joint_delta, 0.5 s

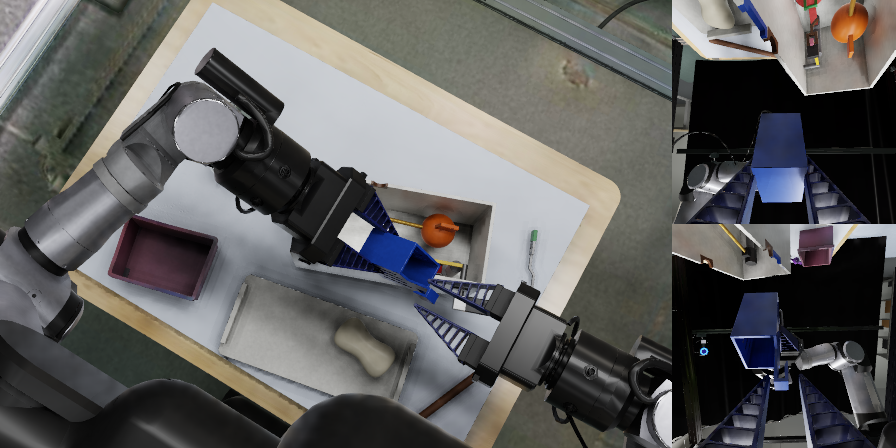R joints -10 -28 12 -96 -107 74 1, 273 -8 299, 0 97 -24, -100 0 0, 31. L joints -13 35 -9 -102 89 78 -17, 299 62 255, 0 -82 -57, 100 0 0, 42. Camera 149 44 1125, 17 10 -98, 50 -86 0

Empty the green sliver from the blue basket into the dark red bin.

R537458482465517496515547 L556557548465521521512489
